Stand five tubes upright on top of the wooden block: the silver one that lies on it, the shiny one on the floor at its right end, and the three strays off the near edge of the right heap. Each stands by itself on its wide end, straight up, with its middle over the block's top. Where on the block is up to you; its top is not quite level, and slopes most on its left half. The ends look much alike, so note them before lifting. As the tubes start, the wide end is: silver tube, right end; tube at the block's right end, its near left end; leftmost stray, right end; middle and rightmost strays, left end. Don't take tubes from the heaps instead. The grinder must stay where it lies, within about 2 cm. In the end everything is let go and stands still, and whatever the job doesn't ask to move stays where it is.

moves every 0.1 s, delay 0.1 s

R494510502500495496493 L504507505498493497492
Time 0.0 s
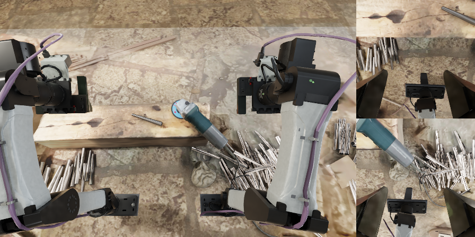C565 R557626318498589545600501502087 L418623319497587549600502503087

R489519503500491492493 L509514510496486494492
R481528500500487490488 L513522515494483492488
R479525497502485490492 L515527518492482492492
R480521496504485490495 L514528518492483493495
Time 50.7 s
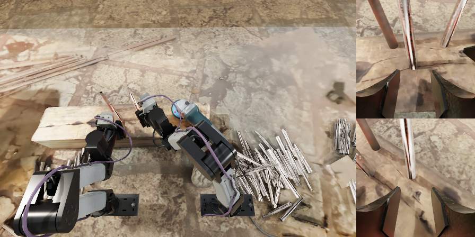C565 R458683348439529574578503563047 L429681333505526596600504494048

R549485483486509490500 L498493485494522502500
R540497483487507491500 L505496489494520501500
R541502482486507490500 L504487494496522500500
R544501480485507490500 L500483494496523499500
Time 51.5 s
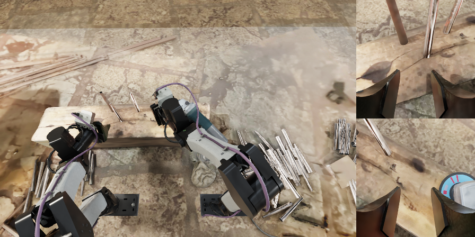C565 R480672342453548574585502552047 L418675328529535589595502468050

R547500477486507492500 L487467488499523495500
R539499479488505494500 L494475489499520494500
R535499479489504495500 L500478487500520492507
R534502478489504495500 L500478485501518490507
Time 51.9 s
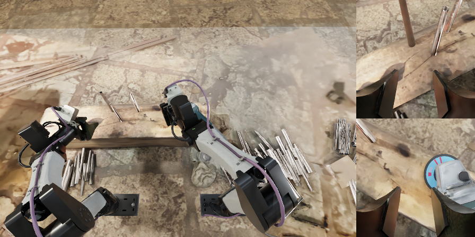C565 R492670340462556573589501546047 L409665327541535584590502456056

R537501477488504494500 L491469488504517489505
R530499479490503496500 L496471490505514491500
R531500479490503496494 L498472493505512490507
R532500478490503496494 L496473495506510489507
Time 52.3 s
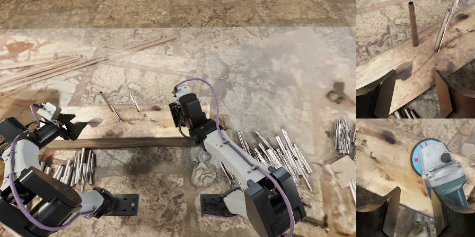C565 R502670337469563571592501540046 L400659326550532581585502447063

R537498477489503496500 L486468500507507489500
R530498479491502496500 L490473499506505489500
R532500478490502496500 L498478499505504490507
R535501477489503496500 L502483500504503491507
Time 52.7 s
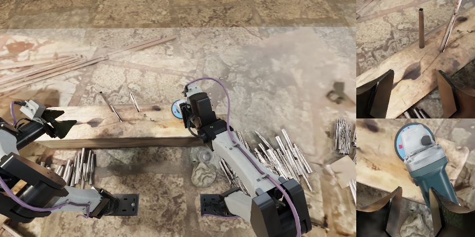C565 R512670334476569568594500533042 L392653327554528580583503444070

R542500476488504496500 L498484503504501492500
R544500474487505496494 L500486502503501492507
R542502473487504497494 L503487501503501492507
R541502473487504498500 L507489500502501491500
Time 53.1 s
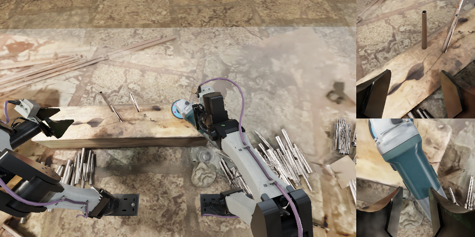C565 R527673330486576563597499524037 L389652328554527580582504443080

R530499476490502499500 L508489499502500491500
R528500476490502499500 L507489500502500492507
R529500475490503499500 L507489500502500492507
R536502474488505499500 L507490499501500492500
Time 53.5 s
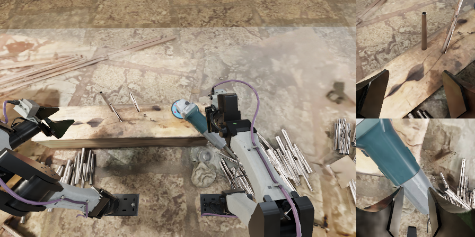C565 R538675326492582557599498516037 L390651328555524580582503443086

R529500476490503500500 L505493499500500494500
R527501476490502501500 L503496499500500496500
R528503475489503501500 L502499500
R532505474488504501500
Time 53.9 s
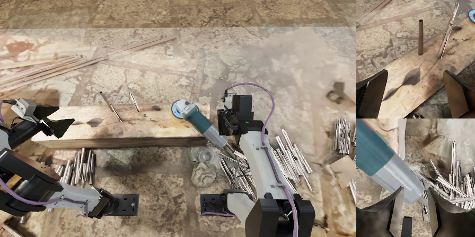C565 R551677322499586550600497507037 L391649328556521580582499443086

R532508472487505502500
R531511471486504503500
R530513470486504504500
R528513469486504504500
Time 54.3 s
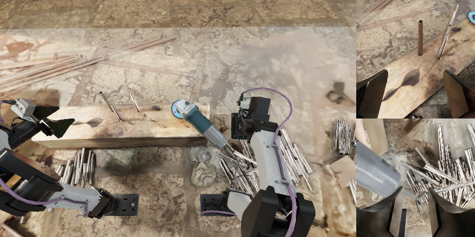C565 R564681316504591542600497496037 L391649328556521580582499443086

R527512469487504505500
R526512468487504505500
R518508474489503505500
R517509473489503506500
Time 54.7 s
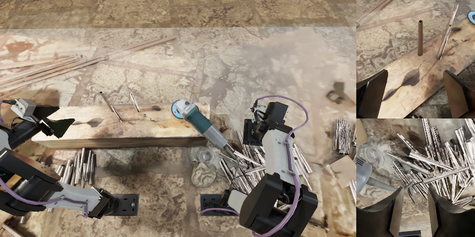C565 R577686309508594532599497486037 L391649328556521580582499443086

R518510471489503506500
R522512467488505507500
R522513465488505508500
R521512465489505508500
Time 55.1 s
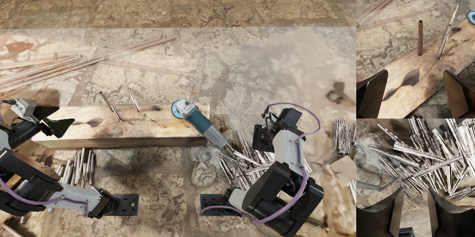C565 R585690303508596526598497479037 L391649328556521580582499443086

R520512465489505508500
R518512464489505508500
R517513464489505509500
R517512463490506509500
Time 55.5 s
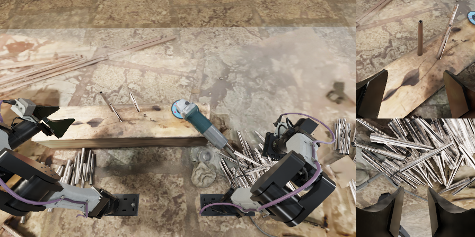C565 R597696294506598517595499469037 L391649328556521580582499443086

R517512462490506509500
R517512462490506508500
R516513462490506508500
R515514462490506508500
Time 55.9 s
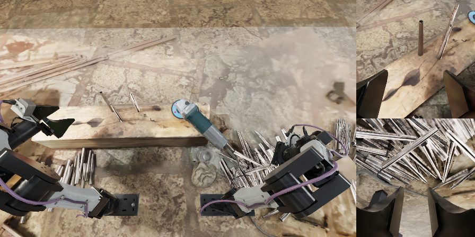C565 R606701284503599510591501459037 L391649328556521580582499443086

R516514462491506508500
R516513463492506508500
R516514463493507507500
R516514462493507507500
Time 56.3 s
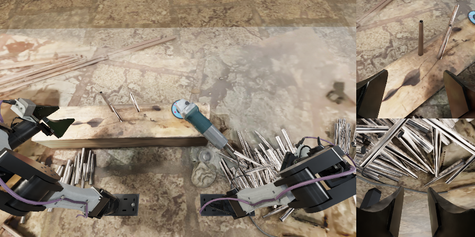C565 R614707274500600504586502449037 L391649328556521580582499443086

R515516462493507507500
R509511470494505507500
R508512470495505506500
R509513469495506506500
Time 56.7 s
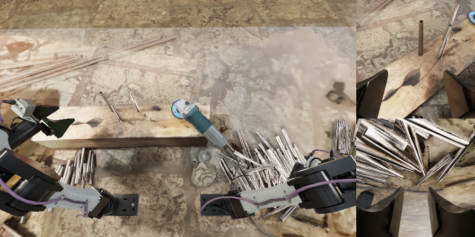C565 R621713265498600500581502441037 L391649328556521580582499443086

R513516464495508506500
R508513469495506507500
R507513470496506506500
R507515470496506506500
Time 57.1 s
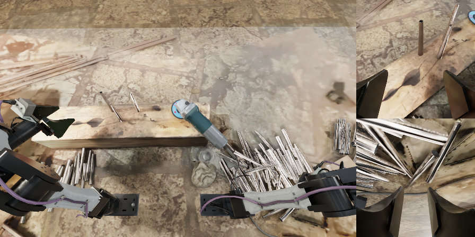C565 R628718255498600498575500434037 L391649328556521580582499443086

R508518469496507506500
R502513475497505506500
R497513480497504507500
R494513485498502507500
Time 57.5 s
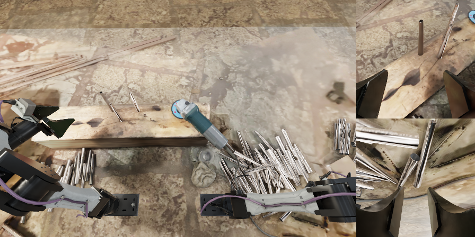C565 R634724248498600496569498428037 L391649328556521580582499443086

R494516486498502507500
R492516487499502507500
R491512487499502507500
R492509490499501506500
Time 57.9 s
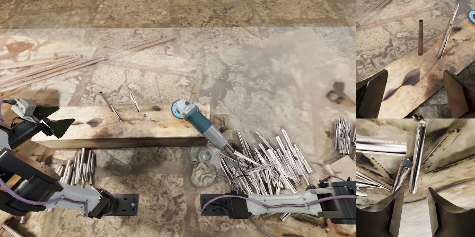C565 R635729245497600496567499426037 L391649328556521580582499443086

R492507491499501506500
R491507492499501507500
R490507492499501507500
R489507491499501507500
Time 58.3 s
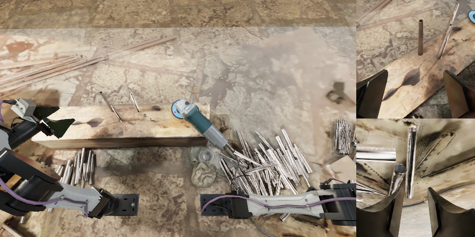C565 R637732243498600496566498425037 L391649328556521580582499443086

R488506492499500507500
R487504494499500507500
R487502495499500507500
R487500496499500507500
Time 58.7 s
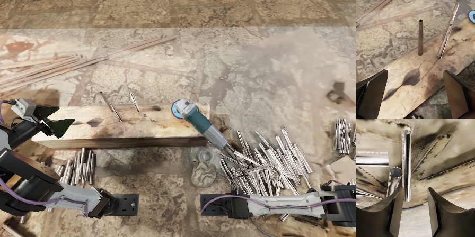C565 R637733242499600496565498424037 L391649328556521580582499443086

R486500496499499508500
R486500496499499508500
R486500496499499508500
R484500497499500508500
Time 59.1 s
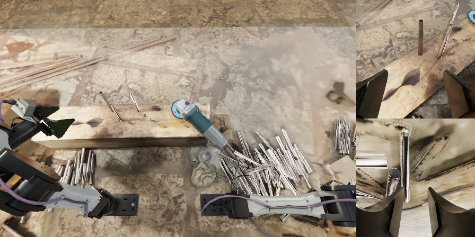C565 R638733242499600495565497424037 L391649328556521580582499443086

R483499498499500508500
R485498499499500507500
R489498500500500505500
R494499500500500503500
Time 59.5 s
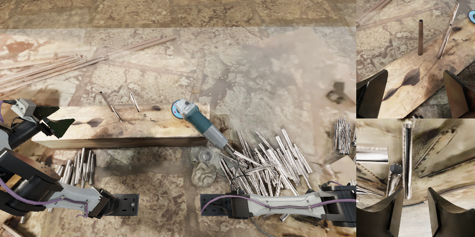C565 R635733241493600494565500424037 L391649328556521580582499443086

R497500500
hold
hold
hold
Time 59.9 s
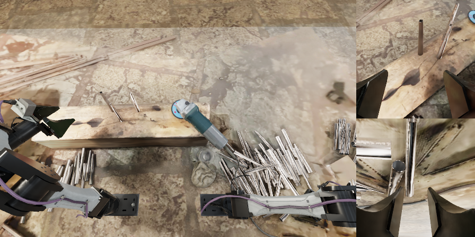C565 R634733241492599494565501424037 L391649328556521580582499443086

R494502494500501499500
R487503488499502498500
R481504486499503498500
R484502487499503497500
R497497490499502494500
R506494493499501492500
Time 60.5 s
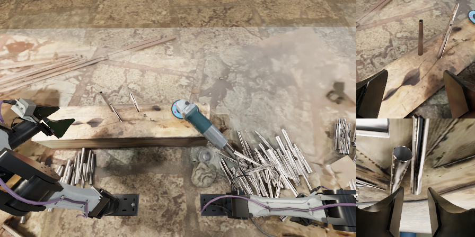C565 R623737237485599494562505422037 L391649328556521580582499443086

R507493494499501492500
R507492495499501492500
R506491495499501493500
R507491495499501493500
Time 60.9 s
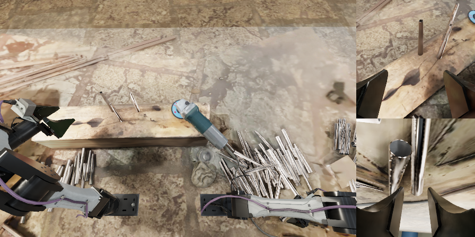C565 R621738236484599494561505421037 L391649328556521580582499443086

R507491495499501493500
R508490496499500493500
R510490497499500493500
R513489498500500492500
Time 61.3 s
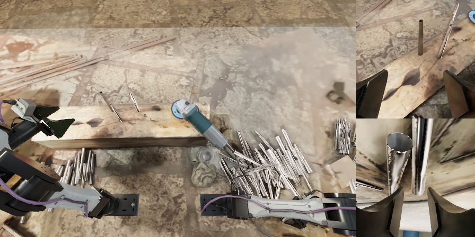C565 R619739235483598494561506421037 L391649328556521580582499443086

R513489499500500492500
R513488499500500492500
R513488500500500492500
R513490500500500493500
